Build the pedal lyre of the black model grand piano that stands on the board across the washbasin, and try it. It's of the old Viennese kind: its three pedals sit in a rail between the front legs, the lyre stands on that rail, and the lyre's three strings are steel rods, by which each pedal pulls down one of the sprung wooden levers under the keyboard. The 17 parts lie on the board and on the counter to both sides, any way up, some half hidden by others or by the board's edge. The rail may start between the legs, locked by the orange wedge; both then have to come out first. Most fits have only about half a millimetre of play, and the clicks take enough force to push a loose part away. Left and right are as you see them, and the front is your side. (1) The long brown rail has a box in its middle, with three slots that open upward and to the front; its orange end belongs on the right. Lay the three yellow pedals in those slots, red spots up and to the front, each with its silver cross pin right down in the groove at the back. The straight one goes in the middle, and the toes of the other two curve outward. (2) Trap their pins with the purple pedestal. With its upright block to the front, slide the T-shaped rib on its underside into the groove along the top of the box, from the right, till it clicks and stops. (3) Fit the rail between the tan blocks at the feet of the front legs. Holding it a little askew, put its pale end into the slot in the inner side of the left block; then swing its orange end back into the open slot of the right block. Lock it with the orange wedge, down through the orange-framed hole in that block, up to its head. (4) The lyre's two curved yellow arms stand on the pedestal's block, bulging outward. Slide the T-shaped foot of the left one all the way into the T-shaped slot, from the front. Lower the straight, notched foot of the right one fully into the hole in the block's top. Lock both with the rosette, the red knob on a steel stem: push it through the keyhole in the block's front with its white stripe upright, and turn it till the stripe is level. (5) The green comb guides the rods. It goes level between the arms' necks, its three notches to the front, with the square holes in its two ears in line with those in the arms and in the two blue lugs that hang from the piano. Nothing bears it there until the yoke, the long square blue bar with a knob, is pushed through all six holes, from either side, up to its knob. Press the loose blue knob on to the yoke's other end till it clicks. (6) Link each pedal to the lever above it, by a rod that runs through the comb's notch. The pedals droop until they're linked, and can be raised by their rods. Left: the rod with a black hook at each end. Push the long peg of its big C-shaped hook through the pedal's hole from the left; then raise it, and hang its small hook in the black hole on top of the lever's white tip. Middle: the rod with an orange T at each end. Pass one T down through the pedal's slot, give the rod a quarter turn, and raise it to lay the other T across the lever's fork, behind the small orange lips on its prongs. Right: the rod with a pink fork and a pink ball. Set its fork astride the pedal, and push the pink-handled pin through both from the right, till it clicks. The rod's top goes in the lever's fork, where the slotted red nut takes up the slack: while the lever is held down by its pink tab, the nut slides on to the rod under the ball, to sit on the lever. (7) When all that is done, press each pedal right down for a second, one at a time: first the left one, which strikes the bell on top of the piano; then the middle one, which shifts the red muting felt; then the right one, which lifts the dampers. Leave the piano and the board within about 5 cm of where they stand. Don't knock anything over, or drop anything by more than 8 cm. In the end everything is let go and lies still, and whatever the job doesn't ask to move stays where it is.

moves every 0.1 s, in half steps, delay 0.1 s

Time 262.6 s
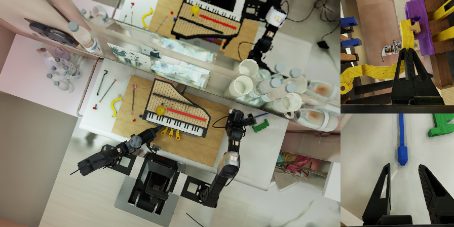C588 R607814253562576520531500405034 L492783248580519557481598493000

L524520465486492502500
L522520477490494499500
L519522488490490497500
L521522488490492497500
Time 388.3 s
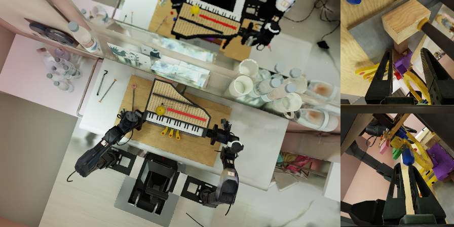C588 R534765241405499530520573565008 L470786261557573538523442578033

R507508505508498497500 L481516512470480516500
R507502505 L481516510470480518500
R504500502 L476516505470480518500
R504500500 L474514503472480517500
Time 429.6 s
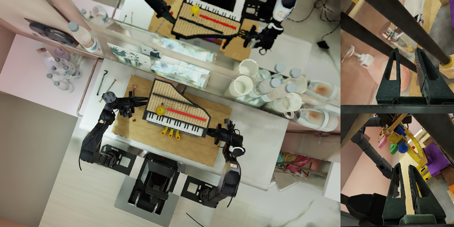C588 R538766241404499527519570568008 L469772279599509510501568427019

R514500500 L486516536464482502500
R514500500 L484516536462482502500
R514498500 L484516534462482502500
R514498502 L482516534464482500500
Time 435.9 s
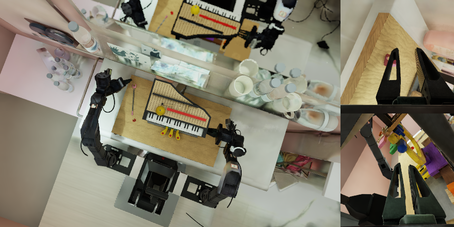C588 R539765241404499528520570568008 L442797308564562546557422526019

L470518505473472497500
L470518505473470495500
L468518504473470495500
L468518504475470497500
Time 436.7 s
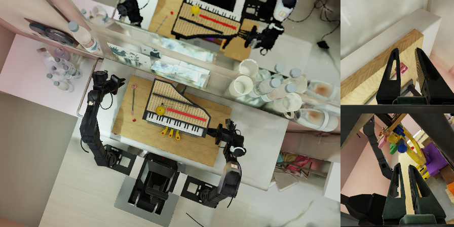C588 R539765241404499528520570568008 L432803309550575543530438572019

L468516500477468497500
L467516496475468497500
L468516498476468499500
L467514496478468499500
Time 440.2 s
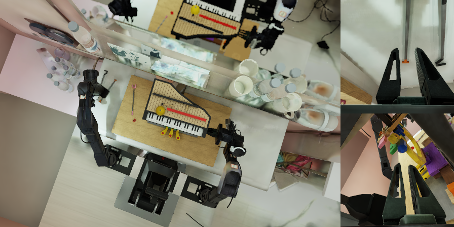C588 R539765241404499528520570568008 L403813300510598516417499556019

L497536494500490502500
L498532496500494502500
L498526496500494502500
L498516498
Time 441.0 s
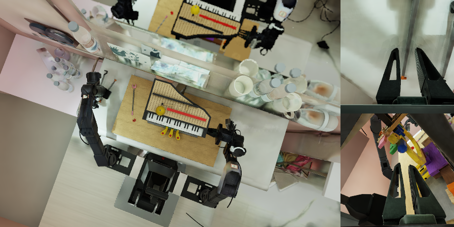C588 R539765241404499528520570568008 L402822300508598516414498550019

L500510500
L500508500
L498512502
L498510500498500500481
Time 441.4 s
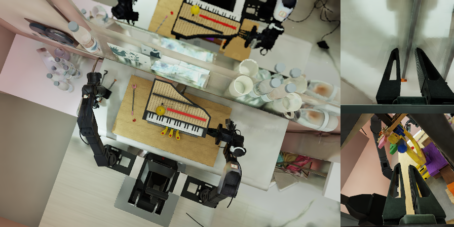C588 R539765241404499528520570568008 L403824300508598517414498550019

L498506500498500500481
L498504500498498500495
L498504498
L498504498
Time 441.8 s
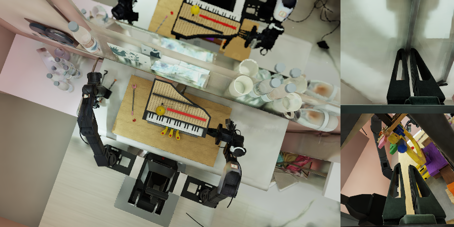C588 R539765241404499528520570568008 L403824300508598517414498550005

L498504498
L498504498
L498504498
L498504498
L498504498
L498504498
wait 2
R490494497508500499500 L498490500
R479488492516502500500 L496476500
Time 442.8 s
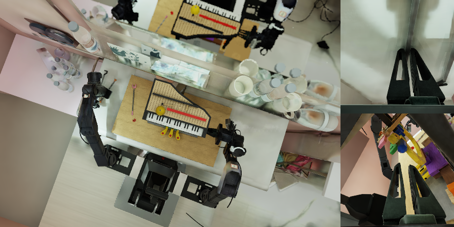C588 R539765241404499529520568570008 L403824300508598516413499550005

R460482485524502501500 L506454501502504500496
R449476480532504500500 L517434506508512499496
R447476476536506498500 L533432506512524499496
R446474472536506498500 L549434502516534498496
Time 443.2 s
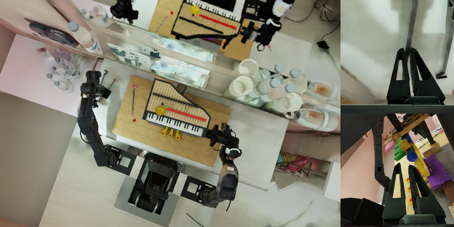C588 R531762239406493532524551583008 L405816300509598515417499556005

R448476470536506496500 L556438497516538498496
R450480468536508494500 L556440495516538498496
R454484465534510494500 L556440493516538498496
R455484463534510494500 L555440490516538498496
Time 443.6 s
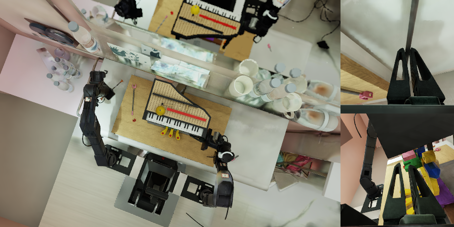C588 R522759235408488536532526591008 L415807299514597520435494576005

R459488462533510492500 L553446486516538500496
R459490462533510490500 L550452482516538500496
R464494468531512488500 L542466479515538504496
R466496472531514488500 L535476476513538507496
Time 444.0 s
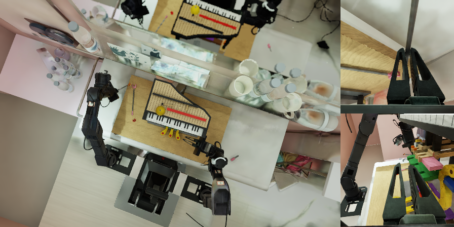C588 R515758231410485541541503591008 L424800296518596523454488588005

R470502485527518487500 L533484476511538507496
R474506499524520485500 L533484474513538507496
R476510505522520483500 L533484474513538507496
R477514509520520482500 L531482470513538507496
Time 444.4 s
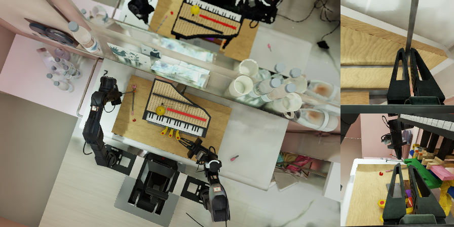C588 R511759230415485551553480582008 L430799291520595523480480596005

R479518507518520480500 L529484470513538507496
R480520504518520478500 L529484470513538507496
R482522502517518476500 L529486470513538507496
R482522502515518476500 L529486468513536507496
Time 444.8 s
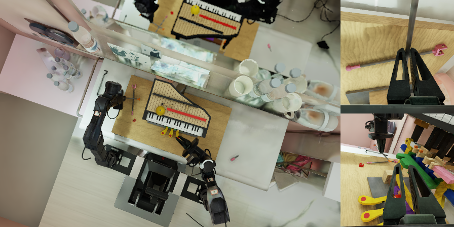C588 R508763233423490563560459568008 L436798285521595524508474596005

R484524502513518474500 L526486467513536507496
R484526498513514472500 L524486467513538505496
R487526495513514470500 L522488467513538505496
R489526495512514468500 L522490467513538507496
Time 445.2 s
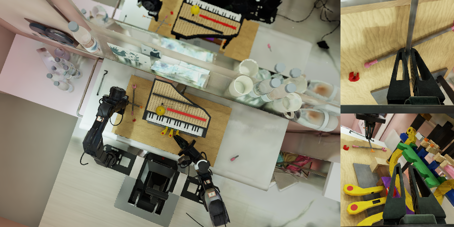C588 R506767234431497572558439554008 L440797278522594524534469589005

R489526493512512468500 L522490465513538507496
R491524493512512468500 L522490465513538505496
R493526493510510469500 L518490466515538504496
R493526491508510467500 L518492464515536504496
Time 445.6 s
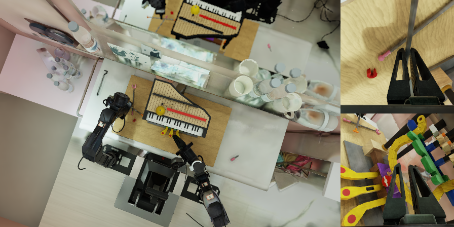C588 R505773233440507579544420540008 L445798270524594525560466572005

R495526491508510467500 L516492462513536507496
R495524489508506467500 L516492464513538507496
R498526486508506465500 L516492466515538504496
R500526486508506465500 L518490466516536502496
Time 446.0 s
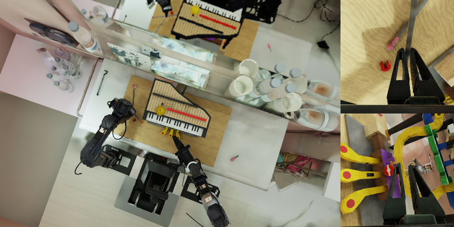C588 R505778232449516584524408532008 L447798263525593525579465551005

R498524486508506465500 L524480467518536496496
R500522486508506465500 L533468472519536492496
R498518486503502473500 L535460474523534489496
R499514488502500482500 L537458474523534489496
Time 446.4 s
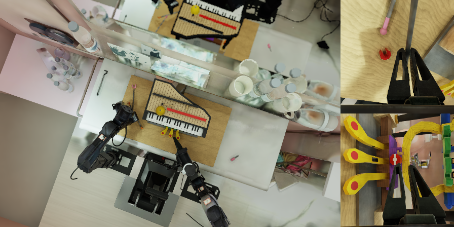C588 R505782230456522587505404527008 L451795258532591528587460530005

R501506494503500492500 L535458470523534487496
L535458470525534487496
L532456466525534487496
L532456466525534487496
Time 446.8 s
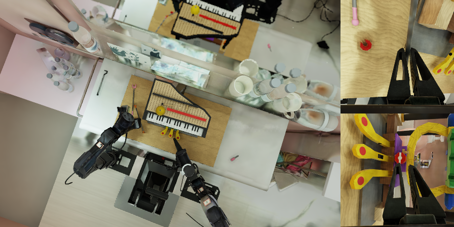C588 R505784229457524587499404526008 L458789252545584531588452503005

L528456465525532487496
L528454463525532487496
L526454461527532487496
L524454461527532487496
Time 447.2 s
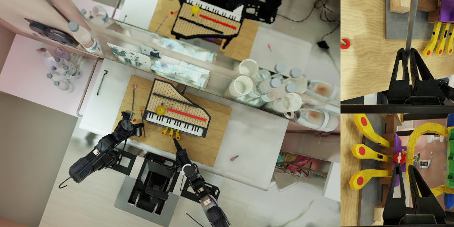C588 R505783229457524587499403526008 L463783246557576532582448476005

L519454457525532487496
L519452457527532487496
L517452456528532485496
L515452454526530485496
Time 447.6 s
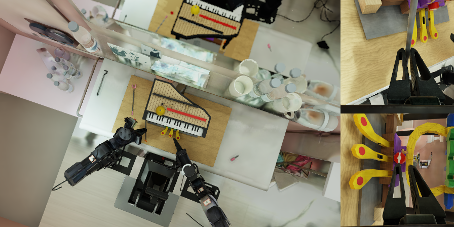C588 R505783229457524587499403526008 L467776239569566530570450450005

L511454452526530485496
L509452453528530483496
L507454455528528483496
L507454455528528483496
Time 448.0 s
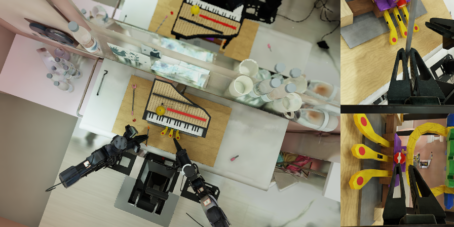C588 R505783229457524587499403526008 L470769230579555526554455429005

L523466469526530485496
L539478485526530485496
L551492506527526487496
L558504517527524489496
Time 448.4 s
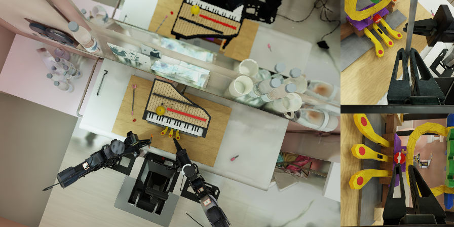C588 R505783229457524587499403526008 L477763226590541516531468410005

L557508520527524489496
L550508518529524489496
L546508517531522486496
L542508517528522485496
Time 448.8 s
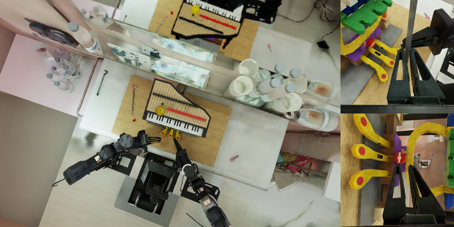C588 R505783229457524587499403526008 L486766229594533508514483402005

L538512516529522487496
L534512516531520486496
L530512513532518484496
L528512513532518484496
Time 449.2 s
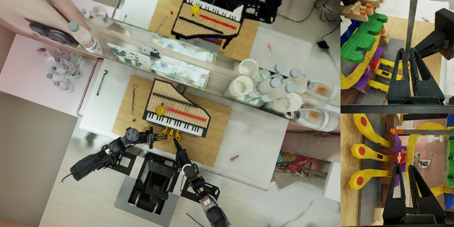C588 R505783229457524587499403526008 L495769233597522498496506400005

L523516509531518486496
L519516510531516486496
L509508507517510490496
L503508510507504495496
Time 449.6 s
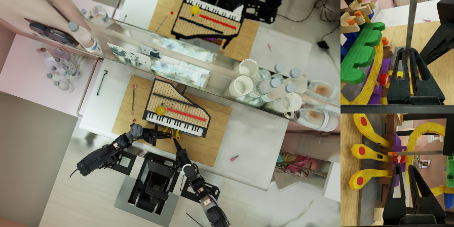C588 R505783229457524587499403526008 L500773234598517490487523404005

L501506510509502495496
L501504510509502493496
L503506508507502495496
L501502506506502497496
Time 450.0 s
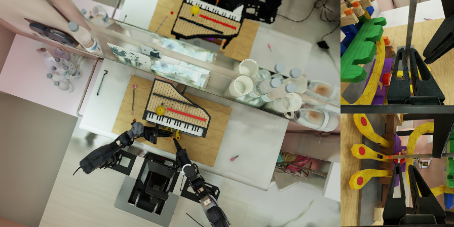C588 R505783229457524587499403526008 L501776236598515489485528405005

L499500506
L499500508
L501502510
L499500506
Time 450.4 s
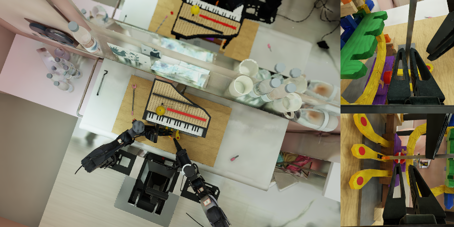C588 R505783229457524587499403526008 L501778237598515489485528405005

L498494502
L498490500
L498490500
L498490500
L498490500
L498490500
L498490498
L498490498
L498492500
L498492500
